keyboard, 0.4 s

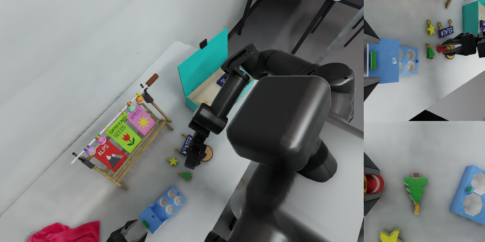R 55 955 244, -12 94 -32, -93 0 36, 26. L -155 824 -39, 54 66 53, 70 0 -71, 47. Camera 989, 0 90 44, 100 0 0

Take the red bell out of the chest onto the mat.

R> r1 z14
